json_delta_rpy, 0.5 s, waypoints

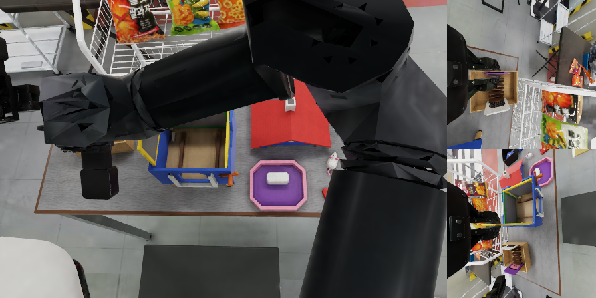R 445 44 266, 43 -2 -90, 5 100 1, 6. L 563 332 163, 47 4 -88, 8 -100 0, 17. Camera 135 -192 839, 37 11 -92, 0 -99 -12

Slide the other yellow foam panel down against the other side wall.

{"right": {"position": {"x": -4.2, "y": 5.9, "z": -11.4}, "rotation": {"roll": -0.1, "pitch": 0.1, "yaw": -0.3}, "grip": 0.00}, "left": {"position": {"x": -0.1, "y": 1.1, "z": 0.0}, "rotation": {"roll": 0.1, "pitch": 0.1, "yaw": 0.1}, "grip": 0.20}}
